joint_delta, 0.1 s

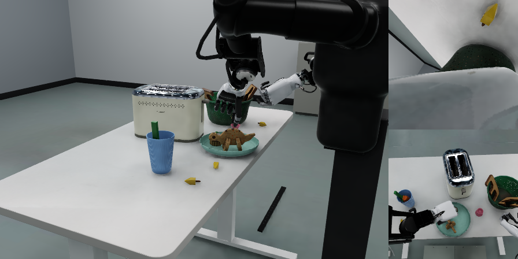R joints -18 -49 77 122 118 -11 19, 358 -288 74, 74 -43 -52, 19 87 -46, 33, tips -45 121 184, -47 174 203, -49 123 148, -68 130 137, -88 137 128. L joints -88 27 22 -108 95 -3 21, 332 37 55, -17 -9 -98, 53 -85 -1, 34, tips 36 110 189, 39 180 200, 43 125 148, 65 130 141, 85 134 133. Camera -102 1095 403, 46 -83 -31, -88 -48 0

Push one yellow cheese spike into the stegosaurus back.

R504536502453584499496506t500501500i500500500 L500500500500500500500506t500501500i500500500
